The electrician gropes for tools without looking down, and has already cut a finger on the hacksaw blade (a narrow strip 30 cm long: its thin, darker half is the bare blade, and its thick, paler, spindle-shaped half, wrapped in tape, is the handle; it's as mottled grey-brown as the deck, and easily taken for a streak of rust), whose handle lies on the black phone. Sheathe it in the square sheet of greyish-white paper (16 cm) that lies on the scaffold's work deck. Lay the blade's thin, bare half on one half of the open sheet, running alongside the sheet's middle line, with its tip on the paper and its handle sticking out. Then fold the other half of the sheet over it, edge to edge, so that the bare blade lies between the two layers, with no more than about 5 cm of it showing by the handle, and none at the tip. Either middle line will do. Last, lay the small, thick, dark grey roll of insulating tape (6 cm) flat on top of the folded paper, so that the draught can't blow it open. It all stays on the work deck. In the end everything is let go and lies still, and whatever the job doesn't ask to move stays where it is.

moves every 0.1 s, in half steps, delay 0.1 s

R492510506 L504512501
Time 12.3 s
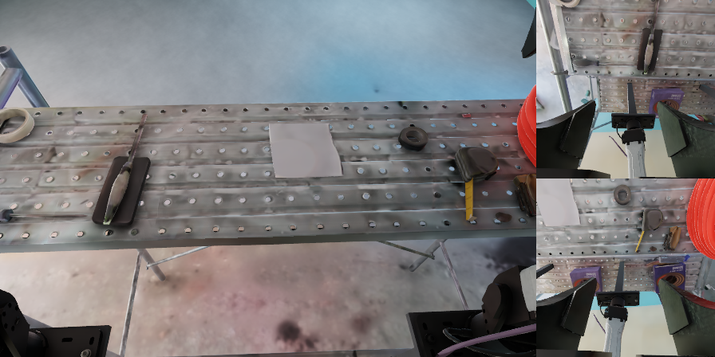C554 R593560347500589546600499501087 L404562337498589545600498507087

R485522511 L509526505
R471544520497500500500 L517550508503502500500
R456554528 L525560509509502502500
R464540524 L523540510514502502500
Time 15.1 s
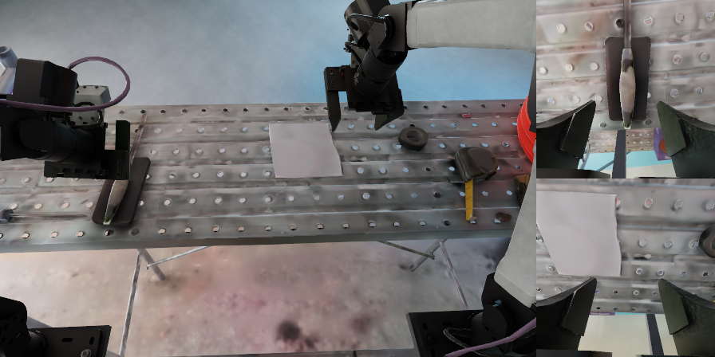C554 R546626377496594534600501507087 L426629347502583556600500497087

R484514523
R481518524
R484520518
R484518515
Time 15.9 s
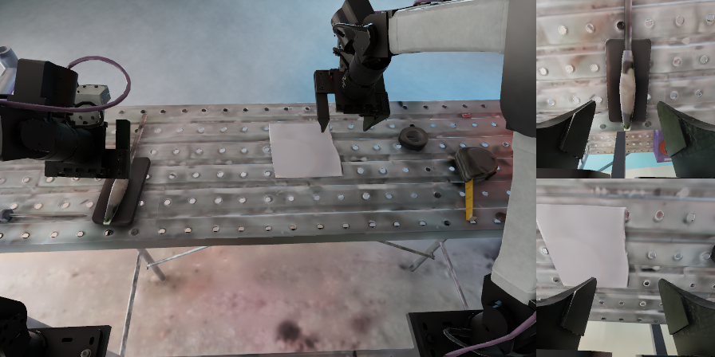C554 R542631381496594535600502507087 L426629347502582557600500498087

R492508512
R495504509
R495502509
R496502507
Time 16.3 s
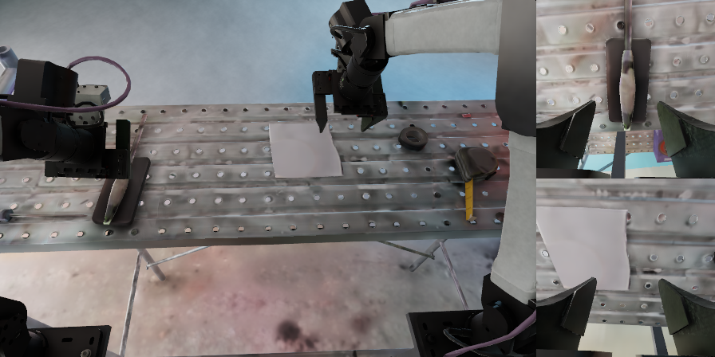C554 R542632381496593535600502507087 L426629347502582557600500498087

R496502507
R497504506
R500504503
hold
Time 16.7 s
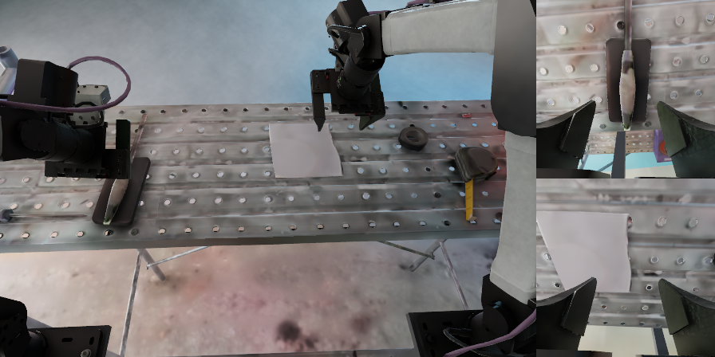C554 R541632382497593536600501506087 L426629347502582557600500498087

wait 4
R501500496
R501500496
R501500496
R501500496
R501500496 L500512503500500500487
L502524507500500500487
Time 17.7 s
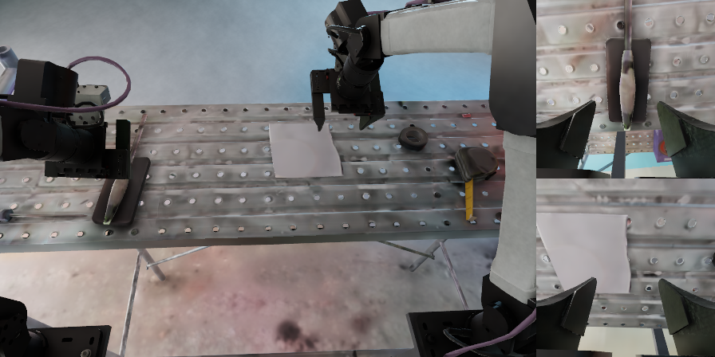C554 R541632383498593536600500506087 L426629347502582557600500498085

L502536510501500501479
L502536515503500500487
L501528520507498498492
L501518523508498500500
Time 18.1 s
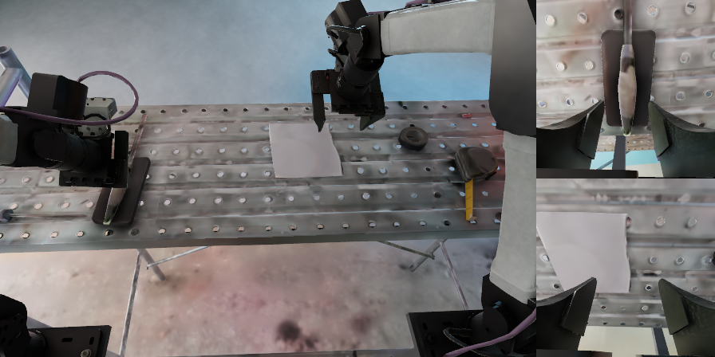C554 R541632382498593536600500506087 L426636346501584553600500498062

L501512520510498498500
L500510518508498500500
L501510514507498498500
L501510514506498500500
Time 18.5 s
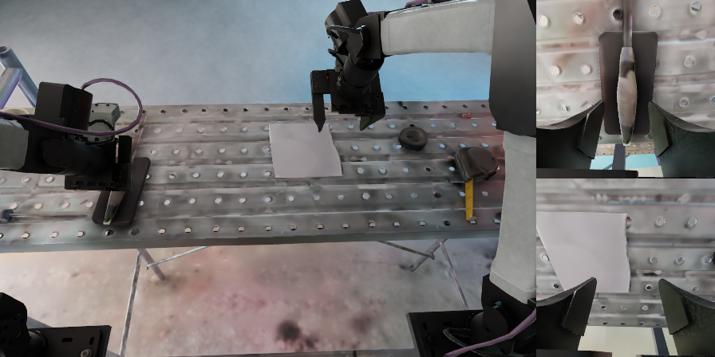C554 R541632382498593536600500506087 L427640347501584555600500498062

L501510511506498500492
L501512511506500500492
L499508510506500500495
L499502510
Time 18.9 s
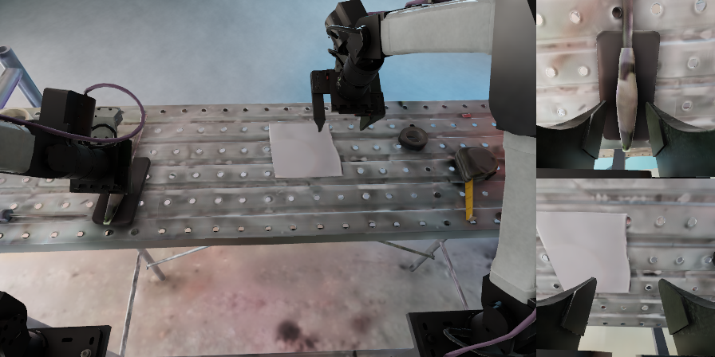C554 R541632382498593536600500506087 L427643347501584555600500498055

L501496511
L499496510
L499496507
L499498507
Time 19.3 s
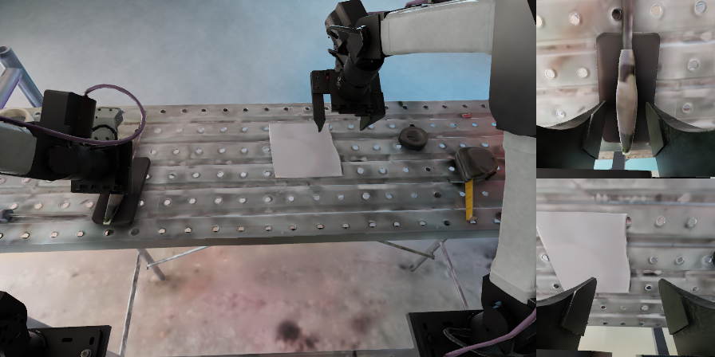C554 R541632382498593536600500506087 L427643348501583556600500498055

L500498506
L499498504
hold
hold
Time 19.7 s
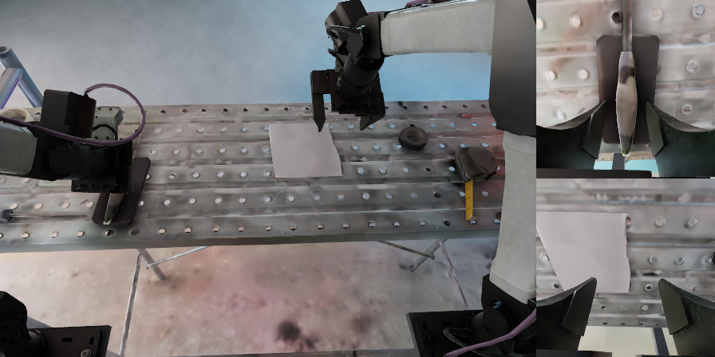C554 R541632382498593536600500506087 L427643349501582557600500498055

hold
L499498501500500500460
L499498501500500500460
L499498501500500500462
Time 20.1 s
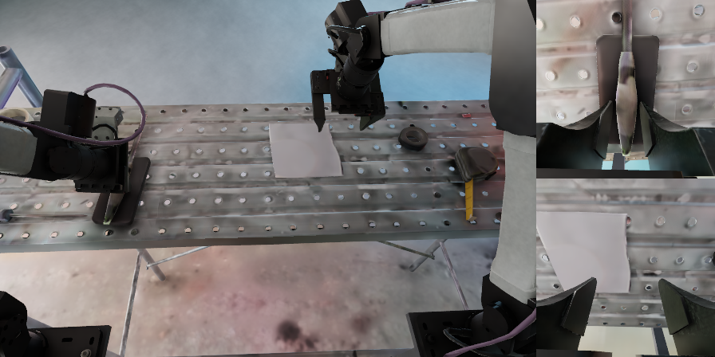C554 R541632382498593536600500506087 L427643349501582557600500498033

L499498501500500500472
L499498501500500500472
L499498501500500500472
L501482501
L506466500
L508440500
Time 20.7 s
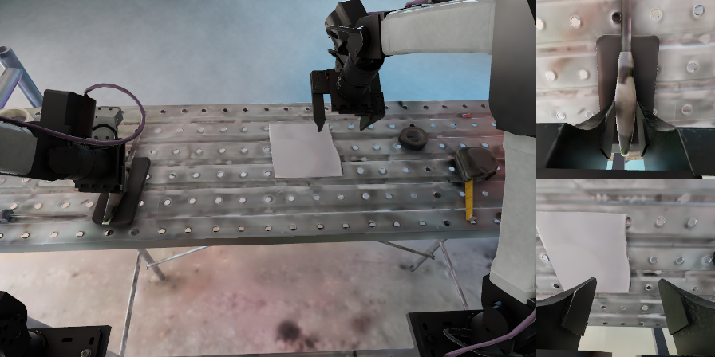C554 R541632382498593536600500506087 L427643349501582557600500498028

L511414502
L537414501
L560430490499498499490
L558460477494496500490
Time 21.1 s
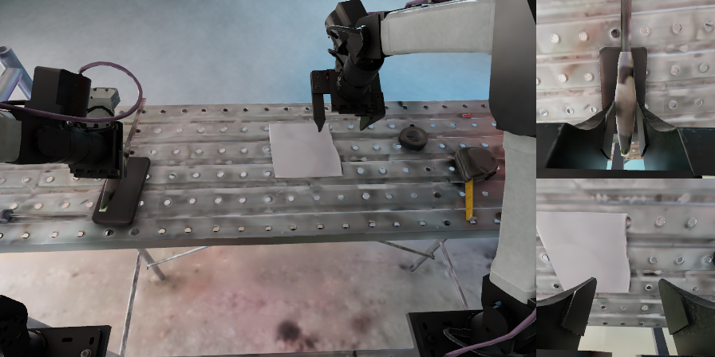C554 R541632382498593536600500506087 L430632351502581559600500496028

L561480474492492500490
L564486480494488500490
L577484486499488499490
L555490493500488500490
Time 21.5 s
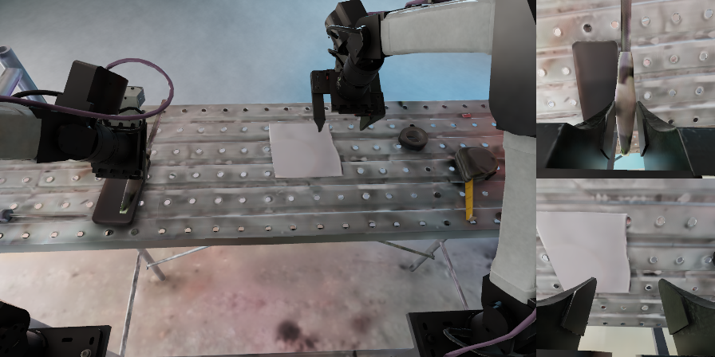C554 R541632382498593536600500506087 L442629347503582557600500494028

L552498490497486500490
L556500489497486503490
L577498489497488503490
L556496491499488501490
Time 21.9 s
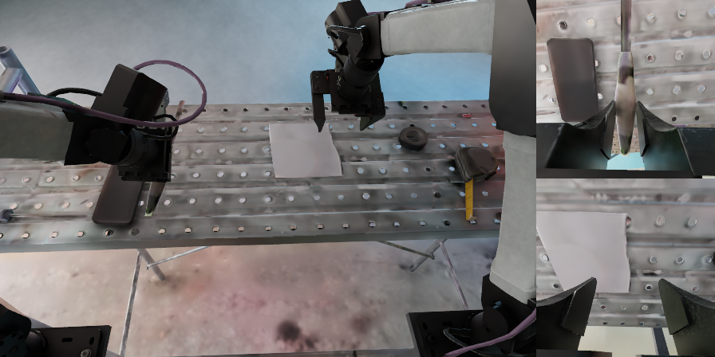C554 R541632382498593536600500506087 L454629346503582557600500496028

L552496493499486501490
L555498490497486503490
L576500488497488503490
L556500489497490503490
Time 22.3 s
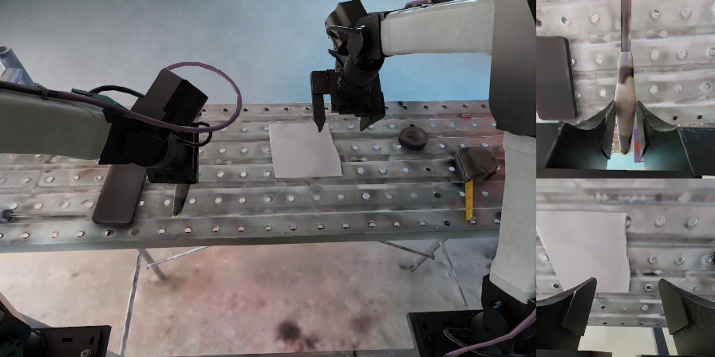C554 R541632382498593536600500506087 L465630345502582557600499498028

L549500488497488503490
L550500486499488504490
L570500485499490504490
L553500486499492504490
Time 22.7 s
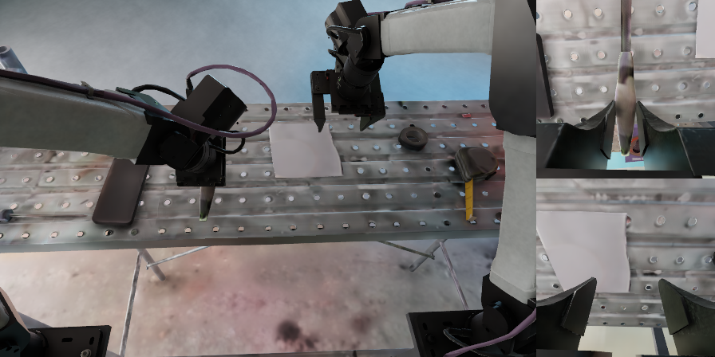C554 R541632382498593536600500506087 L477630344502582557600498499028

L549500488497490506490
L549502488498488509490
L570504485498490509490
L549504482497492506490
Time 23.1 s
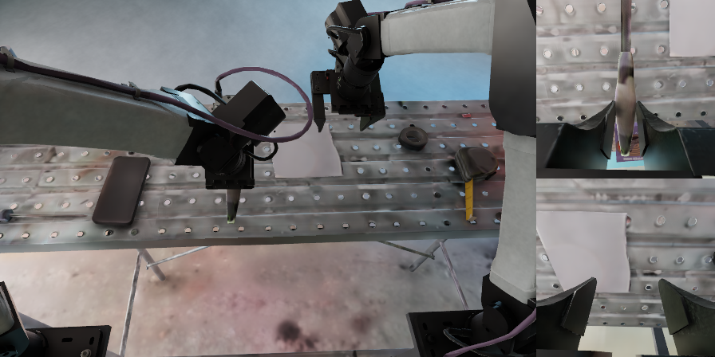C554 R541632382498593536600500506087 L489630343501582557600498501028

L543504482496490507490
L544502484498488509490
L564504485498490509490
L546504479498492509490
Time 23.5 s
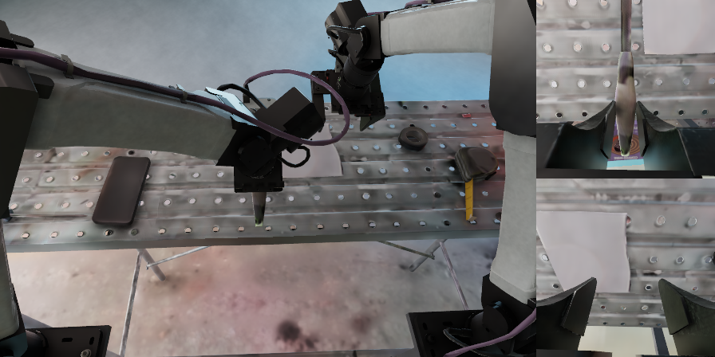C554 R541632382498593536600500506087 L501631342501582557600497502028

R499508501500496500477 L540510480498492511490
R499518501500494500477 L540514482498490511490
R497526503500492500486 L554516484498490511490
R496542507500490500473 L543532479498492511490
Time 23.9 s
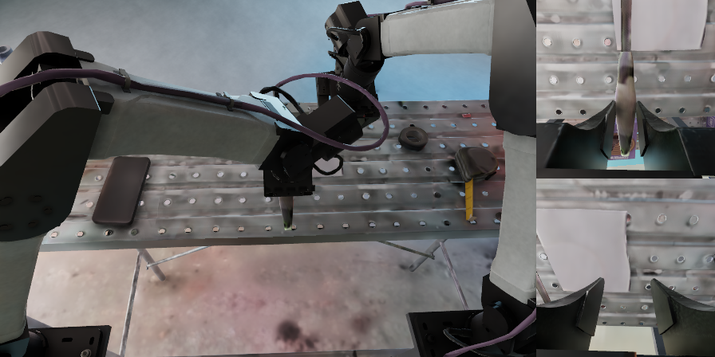C554 R541633381498594535600500506065 L513632341501582557600496504028

R495552512503488500473 L520544481498494511490
R496560513503488500484 L498550485498494514490
R498558511501490499500 L491538492499494513490
R498554511500492500500 L494528495500494508490
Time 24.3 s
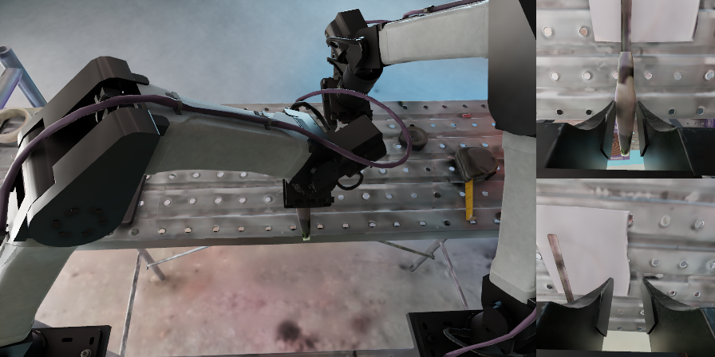C554 R541637381496593536599500510039 L519638339499583556600497505028

R498548511 L498520496502496507490
R499546510 L500520497503496506490
R502546507 L498524496502498507490
R503544506 L498522496503498506490
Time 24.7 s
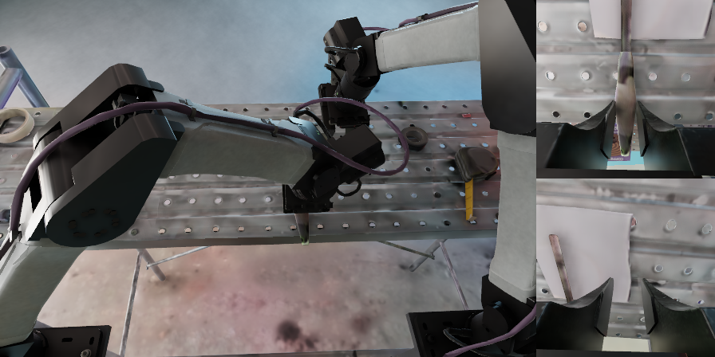C554 R541640382495593536599501512039 L519642339497583555600499506028

R503544506 L501520499
R503544508 L501520499
R505544507 L497524497
R503540506 L496522496503498506490
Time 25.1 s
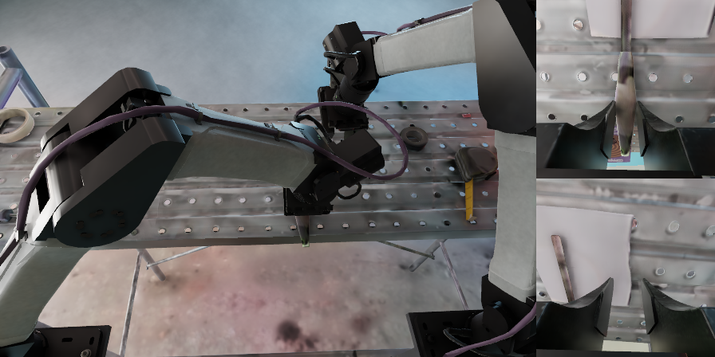C554 R541642382494593537599501512039 L519644339498583555600499506028

R504536504 L494518495502498507490
R504532504 L491516495502498507490
R504532504 L491514495502498507490
R504532504 L491512495502498507490
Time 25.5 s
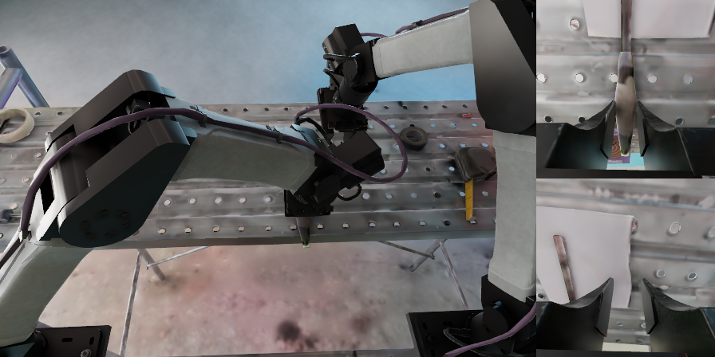C554 R540643382494593537599501512039 L520645339498583555600499506028

R504532504 L491512495502498507490
R504528501 L491510495500498506490
R501514501 L493506496
R500502503 L494504497
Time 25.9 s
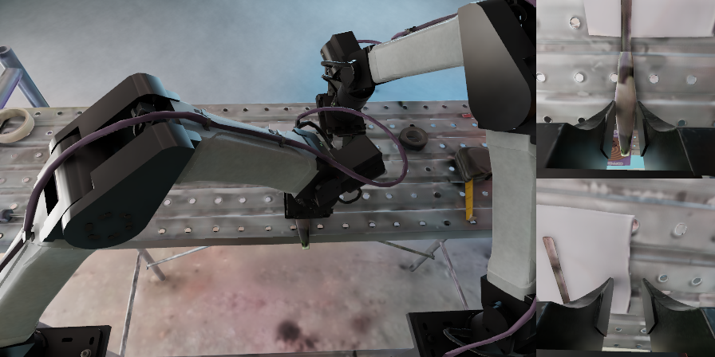C554 R541647382495593535599500513039 L520646339496582556600500507028

L494502497
L497502497
L497502497
L497502497
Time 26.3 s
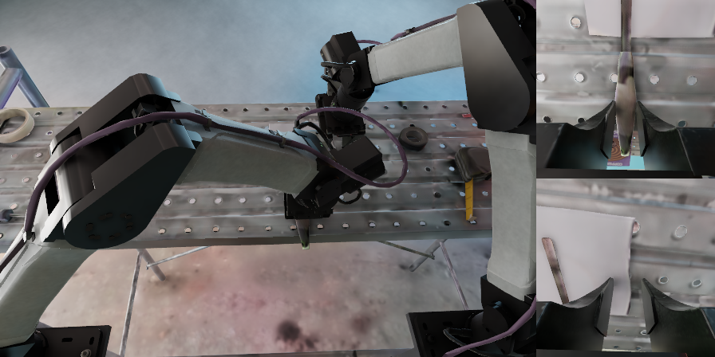C554 R540647382495593536599500514039 L519646339496582557600500507028

L497500497
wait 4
R500500500499502499461
R500500500499502499461
R500500500499502499482
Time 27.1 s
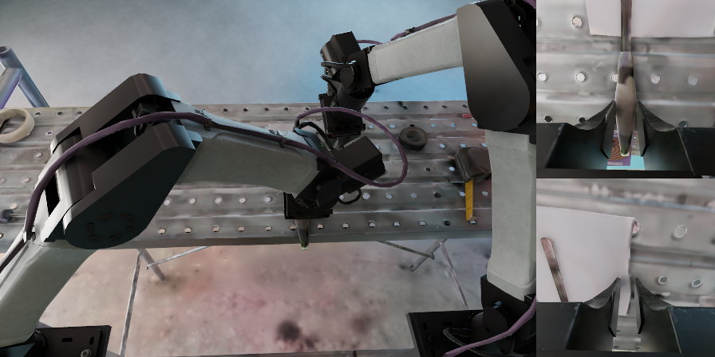C554 R541647382495593536599500514014 L519646339495582556600501507028

R500500500499502499493
R500500500500500500493
R499498501500500500493
hold
